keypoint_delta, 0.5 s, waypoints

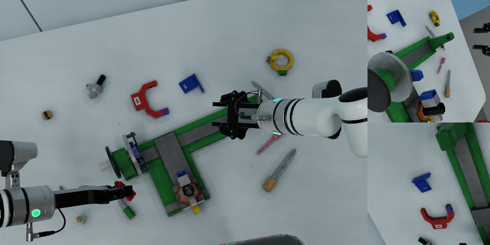R 71 857 259, -53 80 27, -4 30 -95, 32. L -111 834 107, 78 59 19, 62 -76 -18, 18. Camera 1063, 0 96 27, 100 0 0

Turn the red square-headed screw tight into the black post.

R509501516454470482486492496 L514488532499492514528469492
